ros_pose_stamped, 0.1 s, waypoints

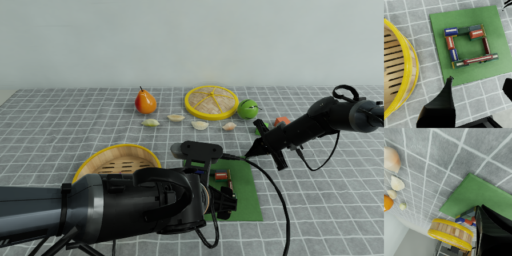R 379 -141 50, 9 59 -80, -90 -31 -32, 0. L 225 5 101, 44 -17 -88, -25 -97 6, 77. Camera 4 27 507, 73 -1 -68, -1 -100 0
right_pose: {position: {x: 0.3791, y: -0.1415, z: 0.0505}, orientation: {x: -0.798, y: 0.515, z: 0.128, w: 0.286}}
right_gripper: {position: 0.0000}
left_pose: {position: {x: 0.2245, y: 0.0049, z: 0.1010}, orientation: {x: 0.963, y: -0.113, z: 0.237, w: 0.060}}
left_gripper: {position: 0.0774}

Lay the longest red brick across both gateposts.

right_pose: {position: {x: 0.3792, y: -0.1407, z: 0.0575}, orientation: {x: -0.798, y: 0.513, z: 0.127, w: 0.289}}
left_pose: {position: {x: 0.2230, y: 0.0039, z: 0.1039}, orientation: {x: 0.962, y: -0.115, z: 0.238, w: 0.064}}
left_gripper: {position: 0.0780}
